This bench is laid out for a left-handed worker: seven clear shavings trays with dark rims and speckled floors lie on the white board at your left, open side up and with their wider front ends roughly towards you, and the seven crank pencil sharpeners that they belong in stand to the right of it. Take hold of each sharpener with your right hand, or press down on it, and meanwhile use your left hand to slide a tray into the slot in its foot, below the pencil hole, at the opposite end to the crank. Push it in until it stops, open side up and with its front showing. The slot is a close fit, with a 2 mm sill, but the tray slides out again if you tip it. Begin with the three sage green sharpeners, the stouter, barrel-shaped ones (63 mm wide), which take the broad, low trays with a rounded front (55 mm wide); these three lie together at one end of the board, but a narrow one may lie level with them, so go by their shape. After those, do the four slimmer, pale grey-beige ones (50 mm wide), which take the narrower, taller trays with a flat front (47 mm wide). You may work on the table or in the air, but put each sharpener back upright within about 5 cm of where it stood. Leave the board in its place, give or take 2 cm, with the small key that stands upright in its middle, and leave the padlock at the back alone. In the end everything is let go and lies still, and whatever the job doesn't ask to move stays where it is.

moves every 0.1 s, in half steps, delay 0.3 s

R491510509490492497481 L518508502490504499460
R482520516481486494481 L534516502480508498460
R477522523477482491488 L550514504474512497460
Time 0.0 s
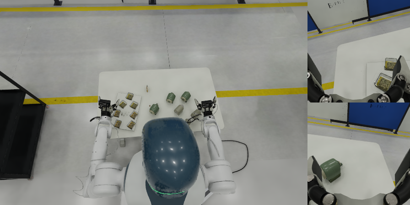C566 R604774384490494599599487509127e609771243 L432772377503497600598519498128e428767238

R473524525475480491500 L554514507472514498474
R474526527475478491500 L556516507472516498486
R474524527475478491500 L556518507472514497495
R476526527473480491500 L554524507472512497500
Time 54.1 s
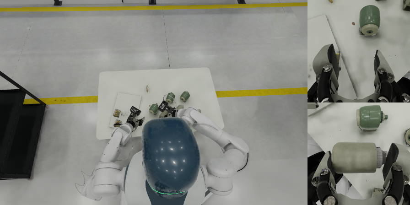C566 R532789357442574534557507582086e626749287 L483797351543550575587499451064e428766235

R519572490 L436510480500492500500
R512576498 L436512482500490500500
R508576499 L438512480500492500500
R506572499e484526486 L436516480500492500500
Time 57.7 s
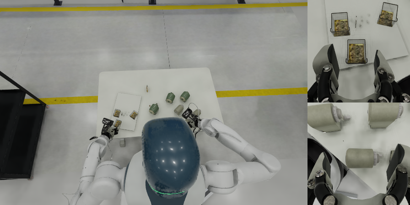C566 R572799350449574543568504573100e648728263 L439809338528548583595498469064e419752215

hold
hold
hold
R502522500 L502516500
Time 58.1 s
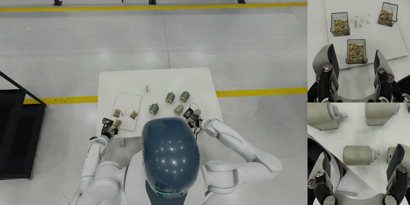C566 R574799350450575544569504572100e648727263 L439809338528548583595498469064e419752215

R500544500 L502530500
R497564494 L502544498
R497570496 L502546500
R499560496 L502540500
R499546496 L502532500
R498522498498500500460 L502516500498498500465
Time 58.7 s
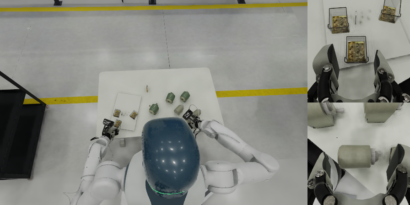C566 R575808350450574545569503572100e647731263 L439814338528547584595499469064e420754216

R498510498498500500460 L502508500498498502465
R498502500500500500460 L502502500500500500476
R500502500500500500460 L502502500500500500481
R500502500500500500460 L500502500498500500482
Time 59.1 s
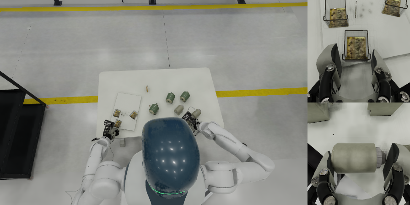C566 R574815350450575544569504572087e645735263 L439819338527548583595499470051e421755218

R500502500500500500460 L500504500498500500482
R500474500 L502478500
R500448498 L500454500
R500406504 L510426501
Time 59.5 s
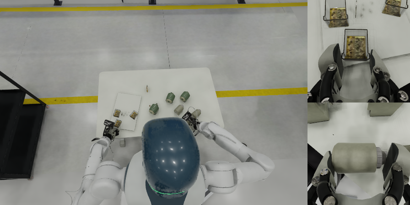C566 R574815350450575544569504572086e645734263 L439819338527548583595499470048e421755218

R499386506 L522416499500504502490
R484396514504496500490 L543436497500506502490
R471418519 L548460500500506502490
R472446515 L541482497498506500490
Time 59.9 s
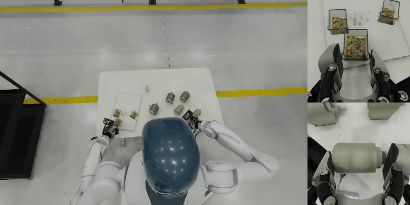C566 R574804349450575543570506572086e647730263 L441810338528549583595498469048e420753216

R457466519502496502490 L546484500500506500490
R443482523498494502490 L559486499498508500490
R428484529500494504490 L573484499498510500490
R428488531499496506490 L568482501498508500490
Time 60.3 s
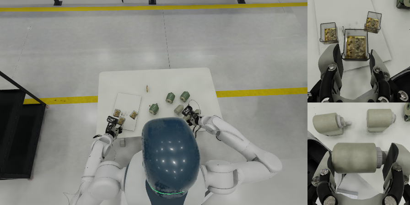C566 R570791351450575542568505573086e647728265 L449802338530550581594499466048e419752215

R428494529499494506490e448564544 L570482501498508500490
R428494529500494504490e446558546 L570482501500510500490
R426494527500494504490 L572482501500510500490
R426492529500494504490 L570482501498508500490
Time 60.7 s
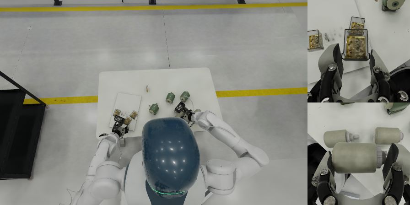C566 R557790356447575539565507575086e640739273 L461800338534552578592499461048e420755217

R428494527498494504490 L570480501498508500490
R430494529498496504490 L570480501498510500490
R430494529500496504490 L570480501498510500490
R430494527500494504490 L570480501500508500490
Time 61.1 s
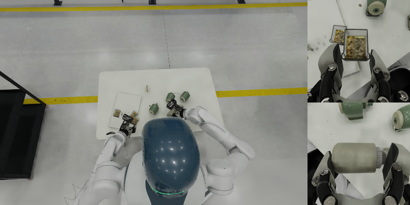C566 R543790361444575535562510578086e629748282 L474797338538553575589499455048e423758221

R456494515 L544486502
R462494515 L540490505500504498490
R462498517498498500490 L539492509498504500490
R456496517498496502490 L541492509
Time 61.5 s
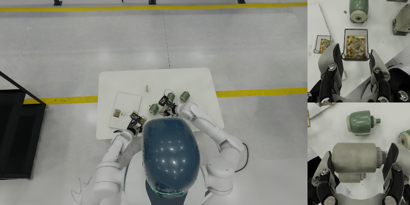C566 R530790366441574532559512580086e619752291 L487794338542554573587499450048e426763227

R474494511 L523496509
R479496507 L517500510500502500490
R479498509500498500490 L514502514
R477496509 L514500516
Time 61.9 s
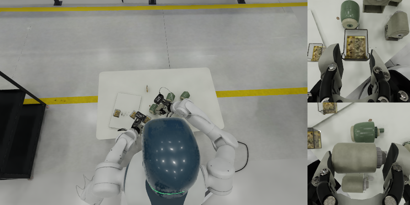C566 R523790369441575530558513580086e613753295 L494793339544555571586498448048e429766231

R483496508 L513502512
R485496506500498502490 L511502509
R485496506 L511502509
R485496508 L511502511
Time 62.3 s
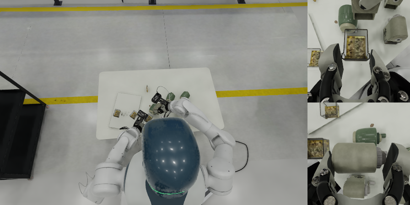C566 R519790370440575529557514581086e609753298 L497793342544554571585498448048e431767234

R485496506 L511502509
R491496505 L505502505
R496494503
R500496504
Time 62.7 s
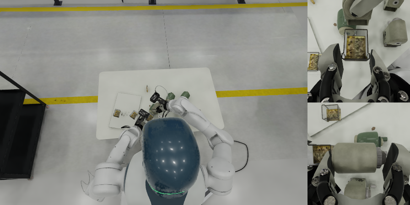C566 R516790371440574528556515581086e607753299 L499793344545554571585499448048e433768236

R500496502
R500496502
R500496502
R500496502
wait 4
L503502506
L506502513
L510502519
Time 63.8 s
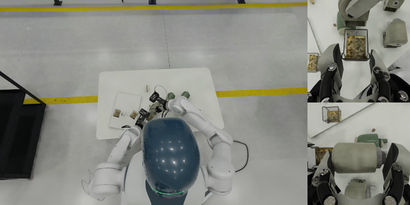C566 R516790372439574529556514581086e606753299 L499793344544555571585498448048e433769237

L512500520
L512496518
L510494513
L507496511
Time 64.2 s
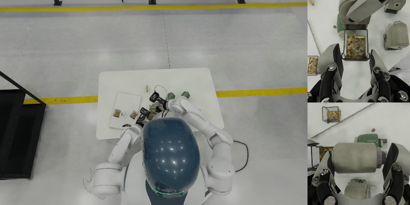C566 R516790372439574529556514581086e607753299 L501794347544555571585498448048e435770239

L505498509
L505500509498502500490
L507502509
L506500513
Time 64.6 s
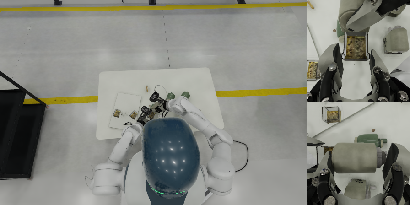C566 R516790372439574529556514581086e607753299 L502793349544555571585498448048e436771242

L509502511498500502490
L505500507
hold
hold
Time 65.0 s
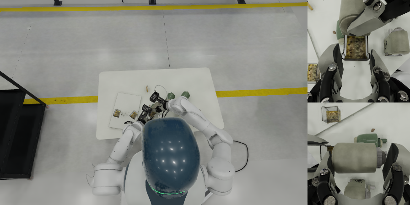C566 R516790372440574529556514581086e607753299 L503793351545556570585498447048e437771244

hold
L503502504
L507502509
L509502511
L509502511
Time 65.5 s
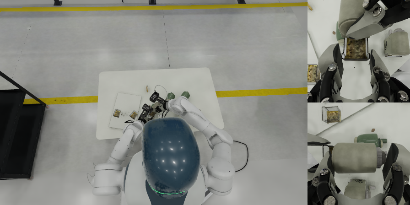C566 R516790372439574529556514581086e607753299 L504793352544556570585498447048e438771246

L507502509500500500514
L505500507500500500513
L493502489504502499510
L481502473508506499500
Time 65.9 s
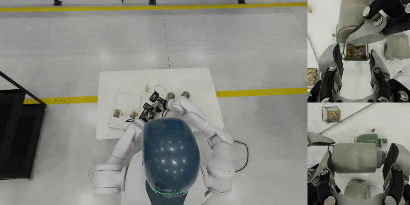C566 R516790372439574529556514581086e607753299 L505794354544556570585498447049e439772247

L464510481506504501500
L456514500
L462512517
L471512523
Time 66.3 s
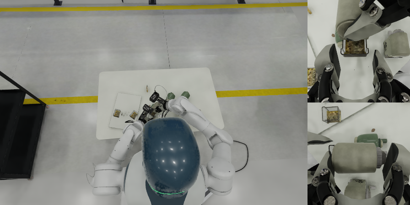C566 R516790372439574529556514581086e607753299 L504794352547554570584499445059e437771245

L496506534
L513504540
L522500533
L517500524
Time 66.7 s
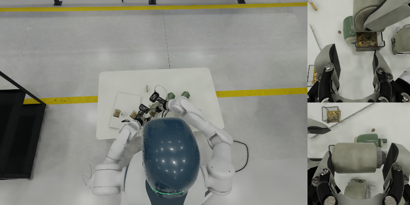C566 R516790372439574529556514581086e607753299 L498796355547554570584499445059e435770245

L508500513
R496500498 L505500509
R495500495 L497498496
R493500493 L490498487
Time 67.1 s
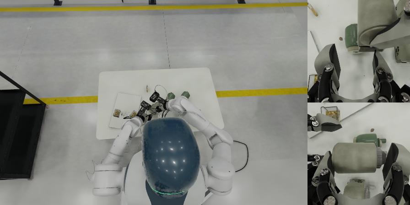C566 R516790373440574529557514581086e607753299 L501797360546553571584499445059e437771250

R516500486 L479496471
R542500483502502498490 L472494462
R568504484502506496490 L473496474500500500506
R573504481502508496490 L475502491500500500506
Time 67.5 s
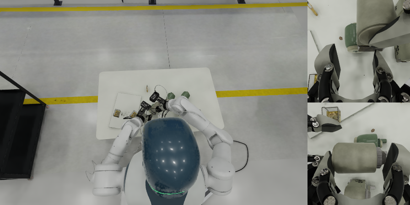C566 R516789372439574528556515582086e608752299 L500797359546553571584499445059e437771249

R575504479502508496490 L475502503
R575504477502506496490 L473502503502500498500
R575504477502508496490 L471506502
R575504479502508496490 L472510500
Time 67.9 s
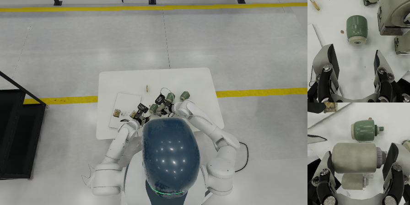C566 R527789367440574531558513580086e617752293 L496797355547553571584499445064e433769245

R575504477502506496490 L474508501
R577504477504506497490 L473506503502498500500
R577504477503508494490 L471508502
R575504477503508494490 L474510501
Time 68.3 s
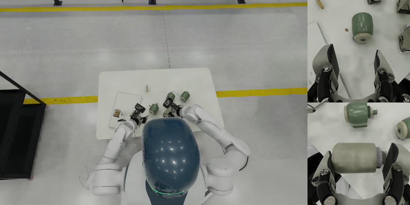C566 R540789362442574535561511578086e628749284 L491797356547552571584499445065e431768244

R575504479502508496490 L474510501
R578506475502506496490e545458445 L473508503502500498500
R578508475503506494490e541450447 L471510502
R576510475501508494490 L472512500
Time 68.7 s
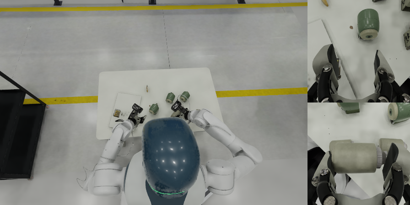C566 R553789357445574539564508576086e638742274 L487799356547551572584499446065e429767242

R569526478501506494490 L474512501
R565542482503506494490 L473512503
R546562486 L473512503
R531574492 L476512501502498498500
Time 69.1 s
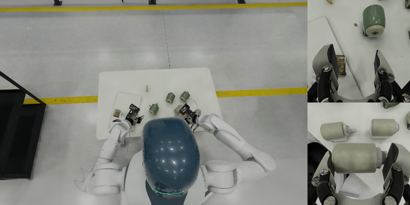C566 R567789352447574542567506574086e646733265 L482800357548550572584499445065e427766241

R515578496 L476512501
R508576499 L474516499
R504572499 L473514503
R504570499 L476514501
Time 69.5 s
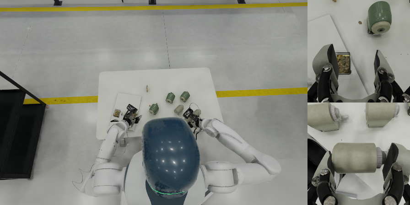C566 R573800350449574544568504573086e647730261 L478802357548549573584499446065e425765241

R506546499 L476514501
R508526499 L478514501
R508508503500500498514 L475514503
R506504501500500498514 L478514501
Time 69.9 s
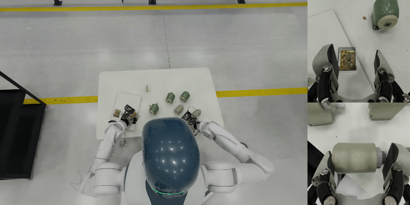C566 R573813350449574544569504573086e645737261 L474805357548549573584499446065e424765240

R506502503500500498513 L477514503502500498500
R508502503 L480514501
R508476503 L484510500
R508452501 L492502499
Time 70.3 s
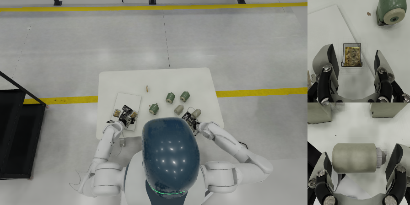C566 R573815349449574543568505573098e644737261 L470808358548549573584499446065e423764240

R500432516 L496500500
R495430526
R495448524
R489470539502500500508
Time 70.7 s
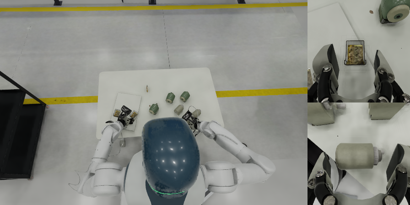C566 R574809350449575543568505573099e645735261 L469809358548548573584498446065e423764240

R481486554500502498508e468552528
R471488567502502500505e459562539
R469490569
R484494544
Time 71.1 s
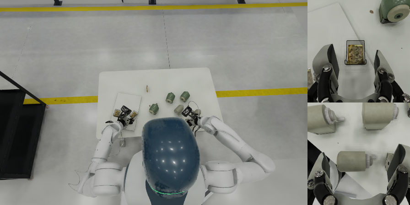C566 R572801355450575543568504573104e644736264 L468809358548548573584498446065e422764240

R485496538
R487500539
R485498540
R491498525
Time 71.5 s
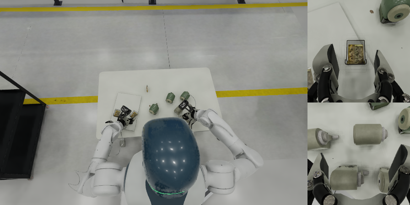C566 R567800366450575544569504572107e637745271 L468809358548548573584499446065e422764240

R494500519
R494502519
R493500521
R496500518
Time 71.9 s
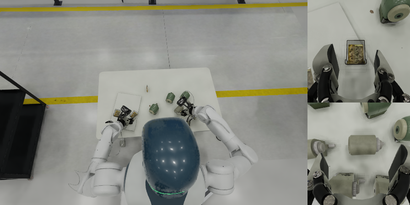C566 R565799372450574544569504572107e633748276 L468809358548548573584499446065e422764240

R496500516
R496502514
R496500514
R499502512
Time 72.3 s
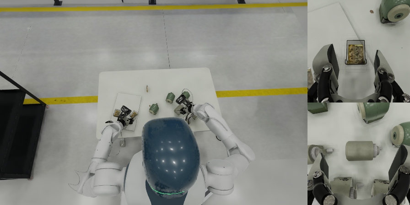C566 R563799376450574544569504572107e631749279 L468809358548548573584499446065e422764240

R499502508
hold
hold
hold
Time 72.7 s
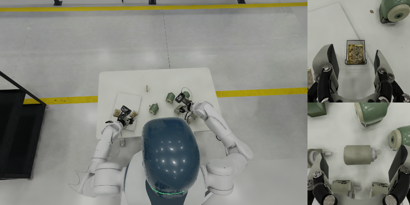C566 R562799378450574544569504572107e629750281 L468809358548548573584499446065e422764240

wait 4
R502522502 L498514500
R503544504500498500500 L498528500
R502564498 L500542498
R500570498 L504542499
R499560496 L504536499
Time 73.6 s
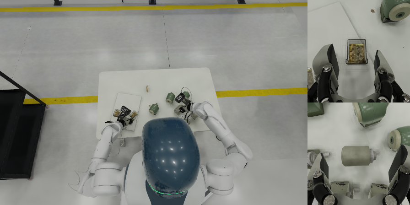C566 R563802379450574544569503573107e628750281 L467811358548548574584499446065e423764240

R499546496 L506526501
R500524498498500500460 L506512501500500500464
R500510498498500500460 L506502501500500500464
R500500500500500502460 L506498501500500500475
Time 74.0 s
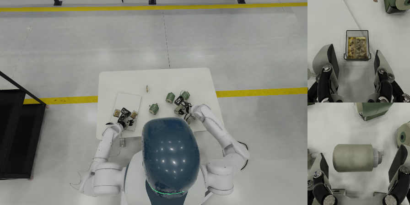C566 R563813379450575544568503573107e626753281 L467819358548548573584499446065e424765241

R500500500500500502460 L506498501500500500482
R500500500500500500460 L506498501500500500482
R500500500500500500460 L506498501500502498482
R500476500 L504474500
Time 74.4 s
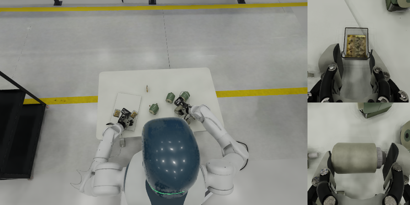C566 R563816379449575543568504573086e625753281 L467820358547549573584499446048e424765241

R500450500 L500452500
R499412506 L508424499
R499390506 L519414494500500502490
R487396508 L535430492500502502490
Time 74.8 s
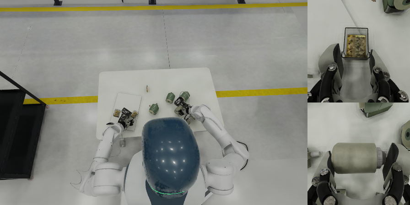C566 R563814378450575542568505573086e626753281 L468817358548549573584498445048e424765241

R475414509 L544454489500504502490
R475444505502498502490 L535478490
R459464505500496504490 L544478489498504500490
R445478505498498504490 L554478487498504502490
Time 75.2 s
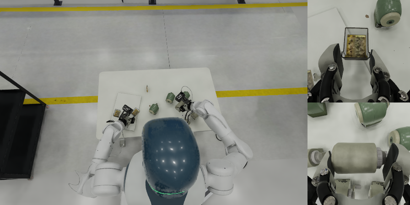C566 R562796378450576542568505573086e628749283 L472803357548550572584499445048e423764240

R427484505497496506490e454522530 L568472484498506500490
R427492507497496506490e450522530 L566474484498506500490
R427496507497496506490 L564474486498506502490
R429498507498496504490 L564476486498506502490
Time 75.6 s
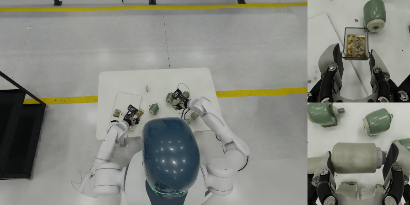C566 R553790379448575541567507574086e625750287 L481800354549552570582499443048e425765240

R455498504 L541482493
R459496503498498502490 L538486499
R461498505 L538488503500502500490
R453496502498498504490 L544486500498504500490
